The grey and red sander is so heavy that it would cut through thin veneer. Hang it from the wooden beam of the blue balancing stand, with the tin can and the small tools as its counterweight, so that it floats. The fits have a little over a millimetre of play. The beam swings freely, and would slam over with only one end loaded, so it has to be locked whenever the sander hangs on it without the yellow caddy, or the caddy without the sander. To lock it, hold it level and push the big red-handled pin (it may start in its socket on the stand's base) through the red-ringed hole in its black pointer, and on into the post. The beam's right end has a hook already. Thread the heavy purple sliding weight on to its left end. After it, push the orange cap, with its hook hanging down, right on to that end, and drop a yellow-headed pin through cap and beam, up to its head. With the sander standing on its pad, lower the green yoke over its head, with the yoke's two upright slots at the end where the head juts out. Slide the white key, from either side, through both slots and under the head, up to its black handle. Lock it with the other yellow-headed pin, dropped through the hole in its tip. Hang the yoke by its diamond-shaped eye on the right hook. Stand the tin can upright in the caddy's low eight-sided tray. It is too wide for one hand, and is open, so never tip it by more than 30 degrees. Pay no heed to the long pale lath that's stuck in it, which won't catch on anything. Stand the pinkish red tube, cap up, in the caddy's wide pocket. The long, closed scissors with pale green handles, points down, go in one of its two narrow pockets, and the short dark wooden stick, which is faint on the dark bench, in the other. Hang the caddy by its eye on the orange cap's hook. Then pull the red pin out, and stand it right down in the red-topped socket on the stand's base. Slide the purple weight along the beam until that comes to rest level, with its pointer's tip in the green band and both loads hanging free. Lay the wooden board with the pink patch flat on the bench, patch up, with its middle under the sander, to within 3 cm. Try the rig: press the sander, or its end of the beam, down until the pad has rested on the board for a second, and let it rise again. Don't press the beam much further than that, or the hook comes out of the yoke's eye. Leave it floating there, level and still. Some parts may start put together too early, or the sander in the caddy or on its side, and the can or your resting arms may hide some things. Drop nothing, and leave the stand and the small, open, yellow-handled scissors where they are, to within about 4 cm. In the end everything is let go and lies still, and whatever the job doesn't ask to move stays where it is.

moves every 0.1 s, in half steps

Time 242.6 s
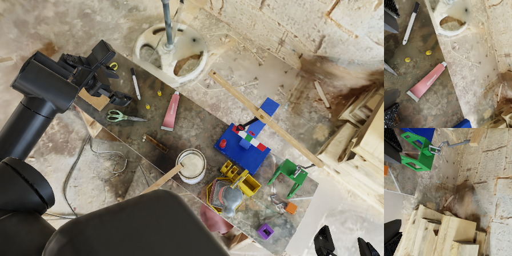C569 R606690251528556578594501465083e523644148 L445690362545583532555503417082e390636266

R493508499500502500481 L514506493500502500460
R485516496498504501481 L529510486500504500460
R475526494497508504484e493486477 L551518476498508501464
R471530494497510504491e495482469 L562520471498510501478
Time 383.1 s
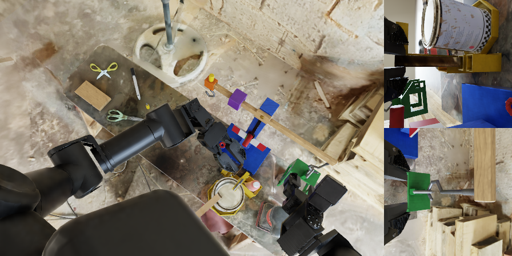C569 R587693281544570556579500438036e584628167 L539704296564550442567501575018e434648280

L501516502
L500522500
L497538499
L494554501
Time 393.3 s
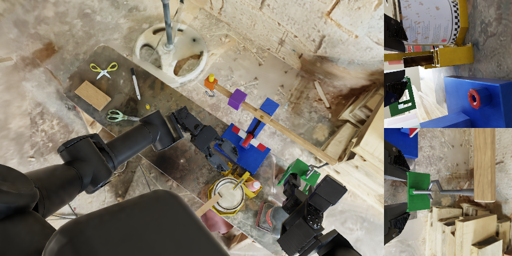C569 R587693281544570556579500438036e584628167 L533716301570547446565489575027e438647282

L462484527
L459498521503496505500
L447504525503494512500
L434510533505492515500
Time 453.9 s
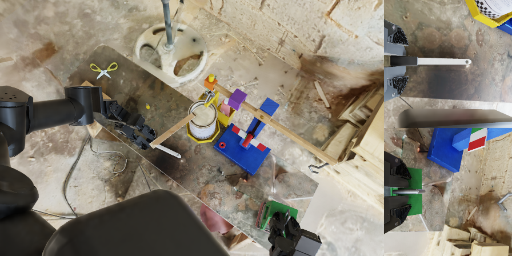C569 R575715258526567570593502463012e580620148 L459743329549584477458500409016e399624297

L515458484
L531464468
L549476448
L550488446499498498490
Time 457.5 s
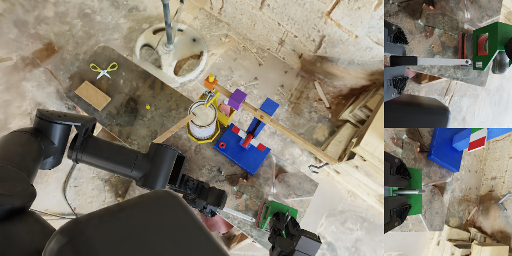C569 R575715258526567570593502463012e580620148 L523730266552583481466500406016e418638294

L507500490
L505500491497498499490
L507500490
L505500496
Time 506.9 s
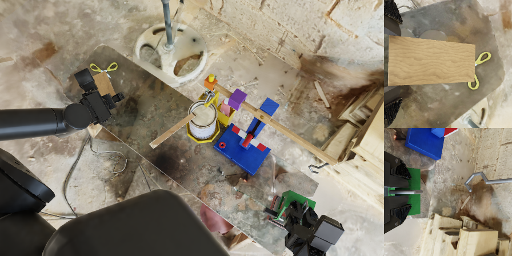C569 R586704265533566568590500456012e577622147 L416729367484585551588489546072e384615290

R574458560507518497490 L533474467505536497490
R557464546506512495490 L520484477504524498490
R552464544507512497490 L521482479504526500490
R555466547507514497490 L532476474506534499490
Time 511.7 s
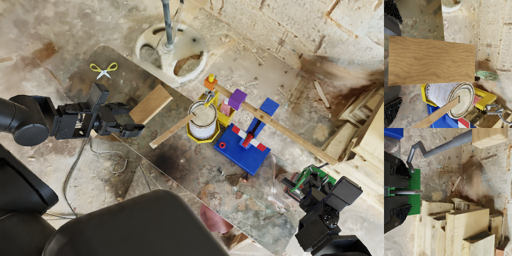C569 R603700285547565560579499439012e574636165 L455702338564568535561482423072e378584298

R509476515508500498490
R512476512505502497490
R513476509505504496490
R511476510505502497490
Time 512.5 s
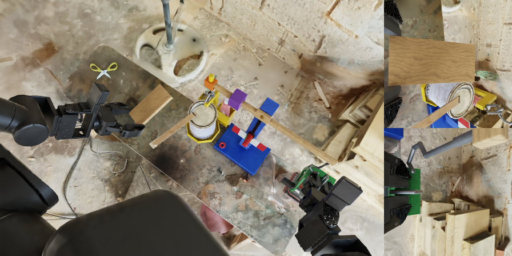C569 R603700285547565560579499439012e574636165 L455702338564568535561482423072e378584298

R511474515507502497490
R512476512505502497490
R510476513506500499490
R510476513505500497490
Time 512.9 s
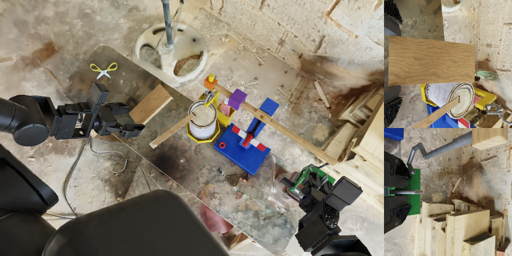C569 R602700285546565560579500439012e574636165 L455702338564568535561482423072e378584298

R512474512507502497490
R512474512507502497490
R510476513505502497490
R511474515505502497490
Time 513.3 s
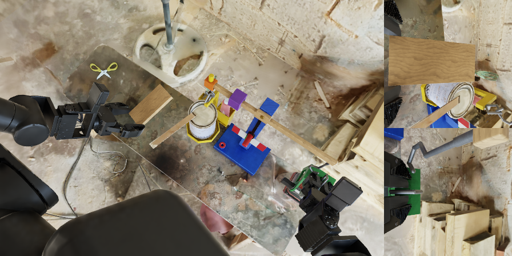C569 R603700285547565560579499439012e574636165 L455702338564568535561482423072e378584298

R511474515505502497490
R511474515507502497490
R510476513507502497490
R510476513507502497490
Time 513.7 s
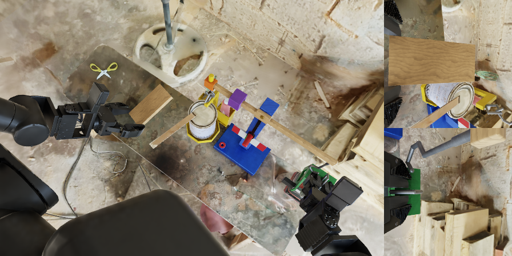C569 R603700285547565560579499439012e574636165 L455702338564568535561482423072e378584298

R509478514506502499490
R509476514506502499490
R510476513505502497490
R512474512505500497490
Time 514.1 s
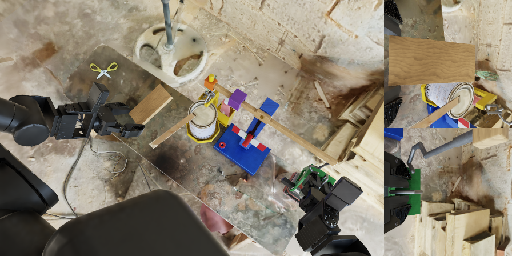C569 R602700285547565560579499439012e574636165 L455702338564568535561482423072e378584298

R511474515507500497490
R511474515507502497490
R511474515507502497490
R509476514505502497490
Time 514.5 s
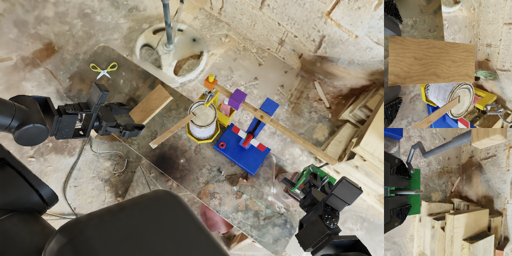C569 R603700285547565560579499439012e574636165 L455702338564568535561482423072e378584298

R510476513505502497490
R510476513505502497490
R509476514506500499490
R509476514506500499490
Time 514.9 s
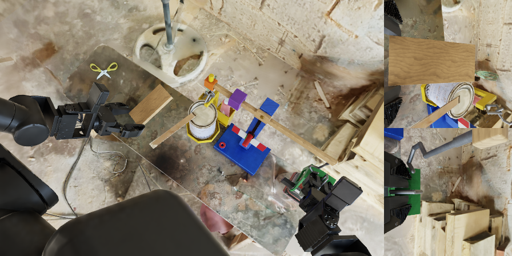C569 R602700285546565560579499439012e574636165 L455702338564568535561482423072e378584298

R511474515507502497490
R513474514507502497490
R513474514507502497490
R510476513505502497490
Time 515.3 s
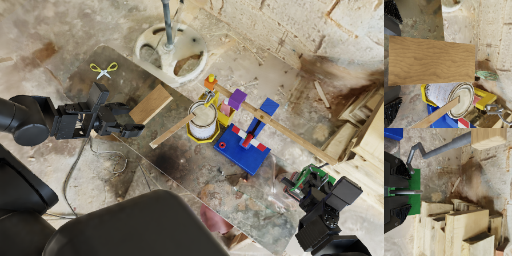C569 R602700285547565560579499439012e574636165 L455702338564568535561482423072e378584298

R512476512505502497490
R510476513505502497490
R509476514505502497490
R510476513505502497490
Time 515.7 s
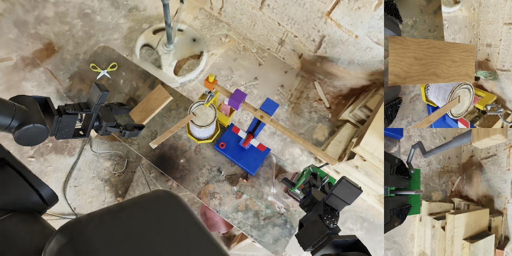C569 R603700285547565560579499439012e574636165 L455702338564568535561482423072e378584298

R509476514508500498490
R509476514508500498490
R512476512505502497490
R514474511505502497490
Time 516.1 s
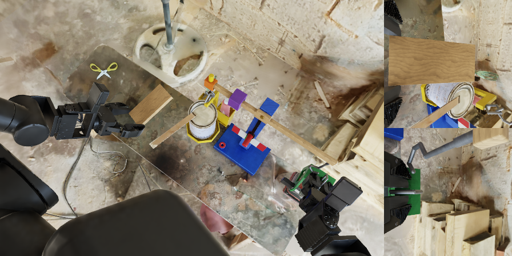C569 R602700285547565560579499439012e574636165 L455702338564568535561482423072e378584298

R513474514505502497490
R511474515507502497490
R511474515507502497490
R511474515507502497490
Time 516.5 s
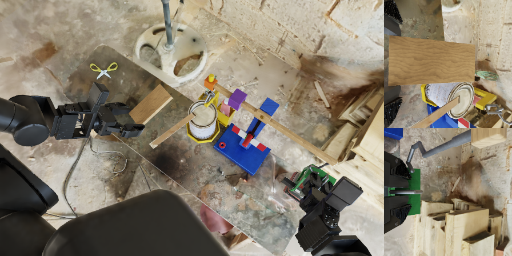C569 R603700285547565560579499439012e574636165 L455702338564568535561482423072e378584298

R510476513505502497490
R502474519505502497490
R495472527505500497490
R485468534508500498490
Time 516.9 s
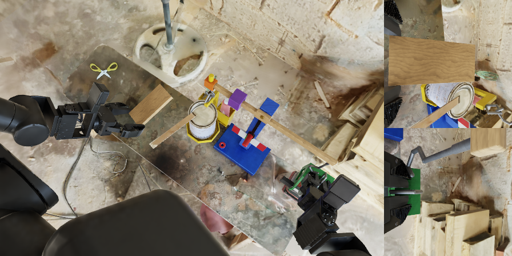C569 R601700286547565560579499439012e573637166 L455702338564568535561482423072e378584298

R486466535508502498490
R487470533505500497490
R488472532505500497490
R491480528507502497490
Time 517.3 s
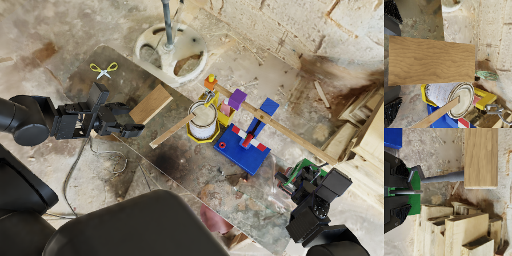C569 R597699289547565560579499439012e572639169 L455702338564568535561482423072e378584298

R494488525507502497490
R500496520506502499490
R504496518506502499490
R508492516505502497490
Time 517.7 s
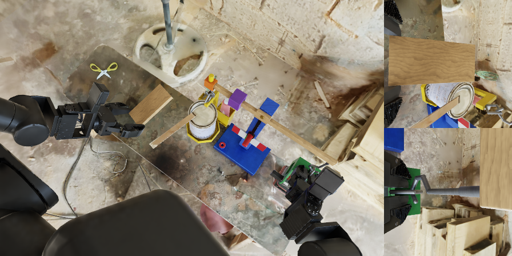C569 R595702291547565560579499439012e570641171 L456702338564568535561482423072e378584298

R507494514505502497490
R508488512505502497490
R506490508506502499490
R503496505
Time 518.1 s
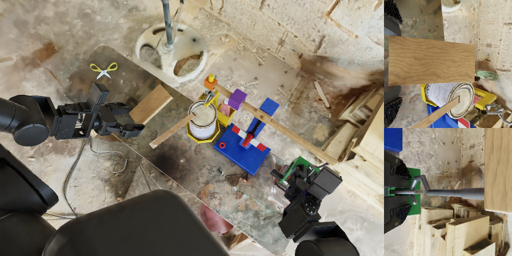C569 R595703292548564561579500439012e569641171 L456702338564568535561482423072e378584298

R502498504
R499502498
R498508496
R498508496
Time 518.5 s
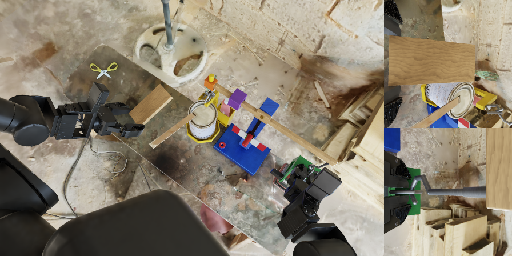C569 R595703292548562562579500438012e568641171 L456702338564568535561482423072e378584298

R498506496
R498502496
hold
hold
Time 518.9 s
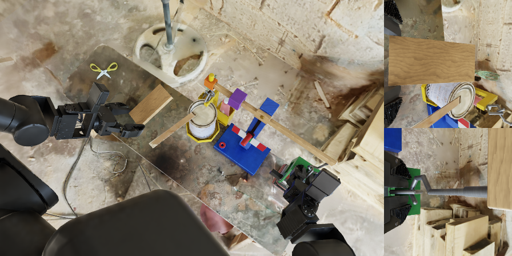C569 R594704292548563562579500438012e568642170 L456702338564568535561482423072e378584298

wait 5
R500500500500500500540 L507496497506502499490
R500500500500500500540 L514492493513502499490
R493490490500500500540 L526490481520506495490
R487480482500500500540 L531488472527508492490
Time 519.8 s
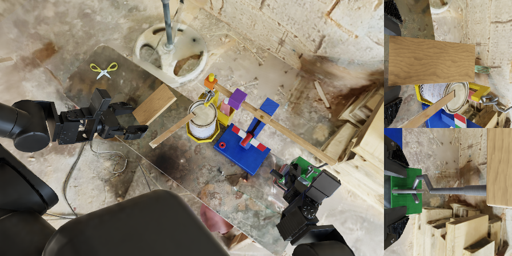C569 R594703291548563561578500438047e568641170 L459699338566563541559489420072e378586297

R475466470500498500535 L537486470532510492490
R466458461500498500525 L537486470534510493490
R461458463498494505514 L539484471536510492490
R458460471497490512505 L537486471534510493490
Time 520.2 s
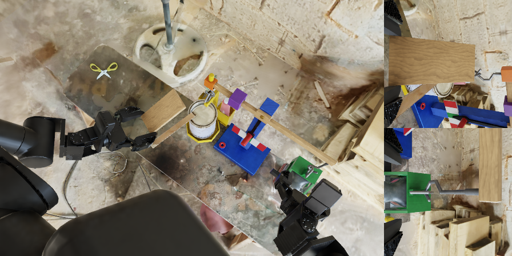C569 R587695283544565562580502440082e571637162 L469695331574545550552509415072e376598291

R465462481495484518500 L538484473533508491490
R465468487493480523500 L539482475535508490490
R469468490491480524500 L541482474536510492490
R471464494493480523500e528476503 L542480476536510492490
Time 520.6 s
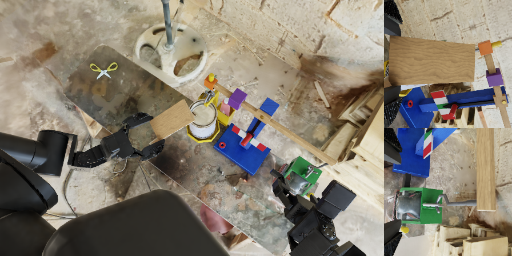C569 R578690280523575562586514451083e577631159 L477691325580527554547527416072e377608286

R471464496493480523500e527478505 L543480478538510491490
R472468493493480523500 L541480479538510491490
R474468492493480523500 L541480479536508492490
R473470490491480524500 L542480481536508492490
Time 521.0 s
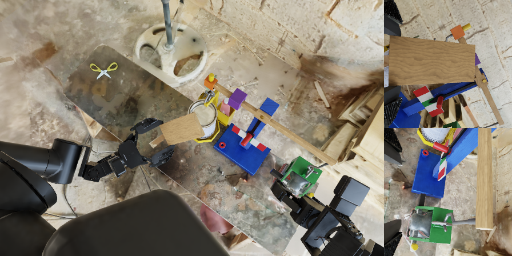C569 R571685278502580560588527461083e582626161 L484687320584509553544544422072e379617281

R474470492493482523500 L543480478536510492490
R474472492493482523500 L542480481538510491490
R472474491492480526500 L542480481538508491490
R472474491492480526500 L543480478536508492490
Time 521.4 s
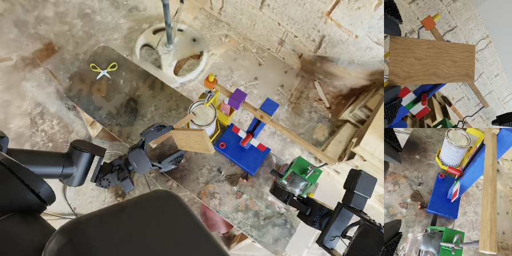C569 R562678275475581553586544473083e588622166 L494682313588488545542563435072e385627278

R473474490491480524500 L543480478536510492490
R471474489491480524500 L543480478538510491490
R470472492492480526500 L543482478538508491490
R467474491490480527500 L544482475535508490490
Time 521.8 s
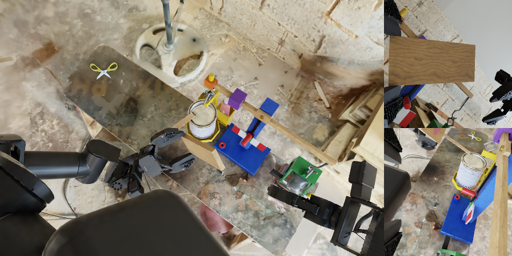C569 R556673273455578544580557482083e591620173 L502678309590473535542575448072e391632277

R467474491490480525500 L544480475536510492490
R467474491491480524500 L542480476536510492490
R467472491492480526500e518478547 L543480478536510492490
R467474491490480527500e516474548 L544482475536510492490
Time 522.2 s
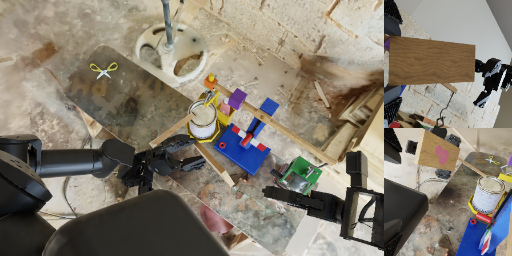C569 R548667270435569531570571489083e594618183 L510674303590461520544583466072e398637278

R473476489491482524500 L542480476535508490490
R472478491492484521500 L537484480532508492490
R480484494494488516500 L526488485522506496490
R485488496495490513500e510478526 L520490491518504496490
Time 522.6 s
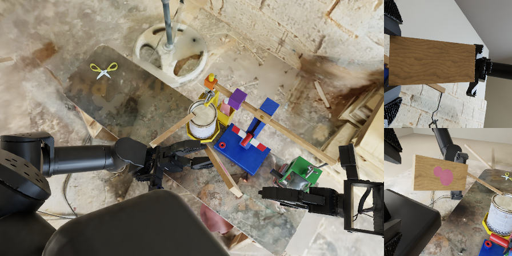C569 R542663268422560519559580492083e594616192 L517671298588454505547587482072e404640280

R489490494495492509500e513472518 L518492487515504495490
R491490495496492506500 L517494490514504496490
R492494497496494506500 L513496494510502498490
R492494497498496505500 L510496498508502498490
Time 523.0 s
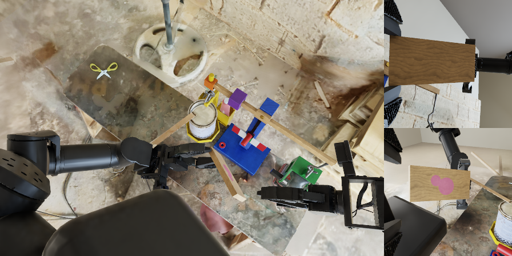C569 R540661267417555514554584493083e596612195 L521669296587451498549587489072e407641281

R495496498499496503500 L507498497506502499490
R494496496499496503500 L507498497506500499490
R494496496498496505500 L506498495506500499490
R494496496498496505500e509478509 L508496494508502498490
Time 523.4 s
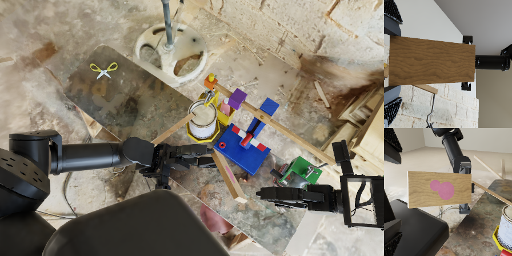C569 R539660267416552512552585493083e597611196 L522669295587451495549587492072e408641282

R495496498499496503500e509476509 L508494494507502497490
L504496498
L500502500
hold
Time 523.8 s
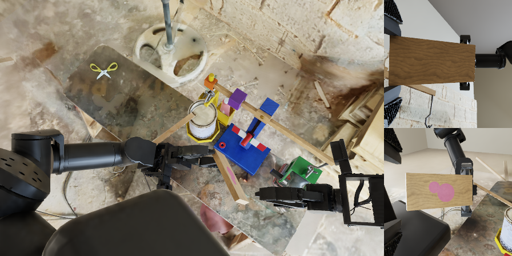C569 R538660267415551510551586494083e598608197 L523668295586450493550586494072e409641282

hold
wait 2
R485508500501498502500
R470518503502498504500
R474514501
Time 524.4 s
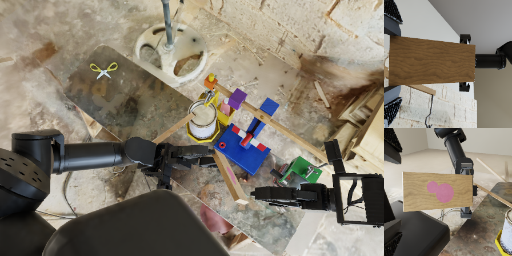C569 R535662267414550510550586495083e597609197 L523668295586450493550586495072e409641282

R478512499e505488502
R477512502e508480503
R479516497500496500500
R481510498
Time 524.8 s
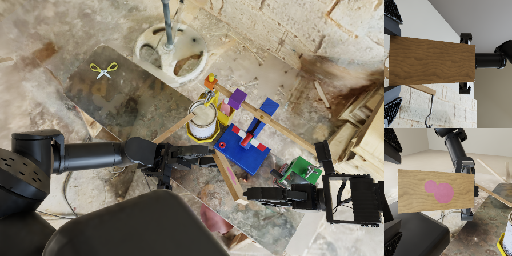C569 R531664267414550509550587496083e598607198 L523668295586450493550586495072e409641282

R487504500
R488506499e507484501
R487508500e508482503
R488508497
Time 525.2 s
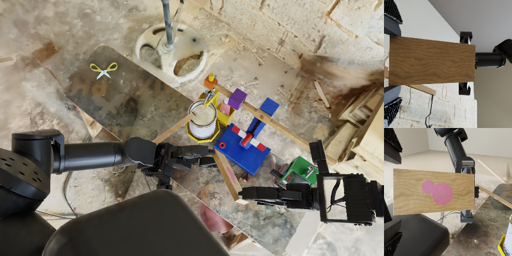C569 R529665268414549509549587496083e598606198 L523668295586450493550586495072e409641282

R486506498
R489506501
R493504499
R495502498e503492501
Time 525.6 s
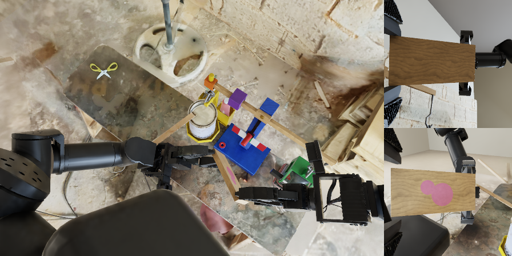C569 R527666268414549509549587496083e598606199 L523668295586450493550586495072e409641282

R497502499e503492501
hold
hold
hold
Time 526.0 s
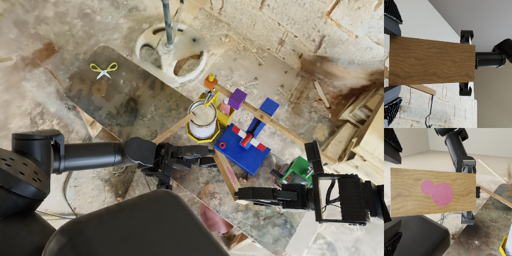C569 R527666268414549509549587496083e598605199 L523668295586450493550586495072e409641282

R500500500500500500460
R500500500500500500460
R500500500500500500460
R500500500500500500460
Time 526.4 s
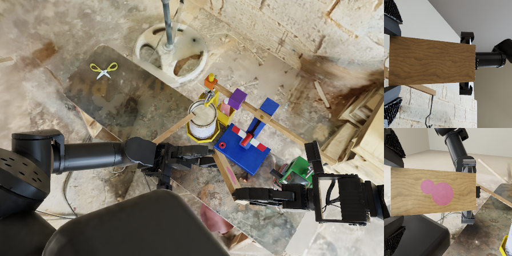C569 R527666268414550509549587496072e598605199 L523668295586450493550586495072e409641282

R500498500500500500460
R500498500500500500460
hold
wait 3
L500500500500500500514
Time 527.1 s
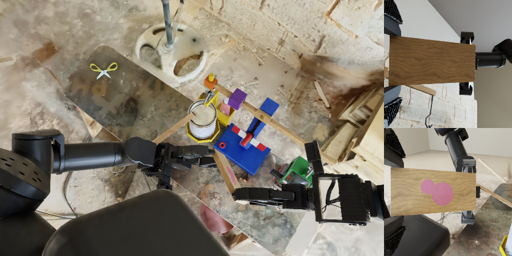C569 R527666268414550509549587496072e599605199 L523668295586449493550586495072e409641282

L500500500500500500511
L500500500501500502510
L500500500501500502506
hold
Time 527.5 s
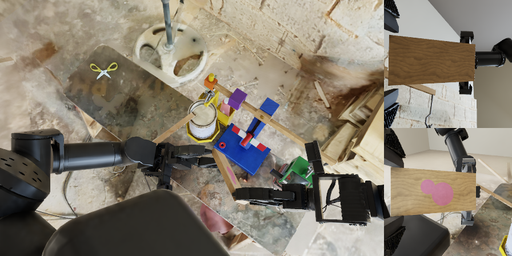C569 R527666268414550509549587496072e599605199 L523668295586450493550587495083e409641282

hold
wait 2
L486510502
L470518503
R508514494502502495490 L463542511495498504500
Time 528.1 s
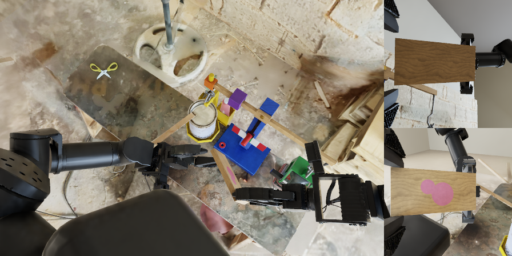C569 R527666267414550509550587496072e599605198 L519670296586450493550587495083e408641282

R516528486504504489490 L461558516493496510500
R512522488503502492490 L476542511496496506500
R515528484503502492490 L509536515493494510500
R524542480507506486490e508490461 L534546526490492516500
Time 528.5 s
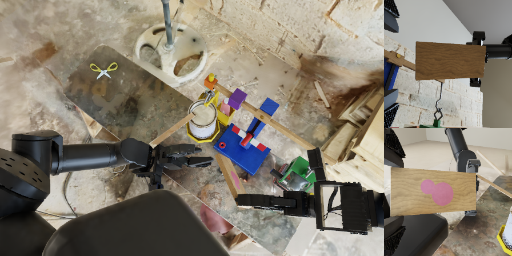C569 R530671265417555512555583497072e599605194 L516678299589455498545589493083e409641282

R530554470507508481490e509490447 L542550533488490517500
R529554467507504481490 L541550536490488516500
R529556467507504481490 L542550533490488516500
R529556469509506481490 L542552533490488516500
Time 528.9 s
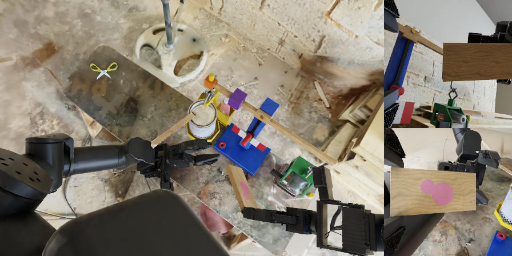C569 R538684259428567520568574499072e600603183 L525691307594468510533594489083e416644281

R517534479504504489490 L525530519493494510500
R516534477504504489490 L524524518493494510500
R526548475508506483490 L529536524493492512500
R531560463506506480490 L536540530491490513500
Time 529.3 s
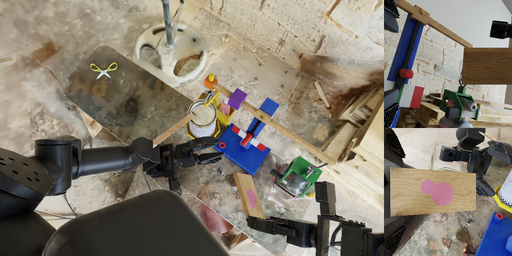C569 R544692254437573526576565500072e600602175 L531698311596478517525596485083e420646280

R513534476504504489490 L522524518495494509500
R517534479504504489490 L514512511497498504500
R528548476507506481490 L512514512497498504500
R531560463506506480490 L517516512496496506500
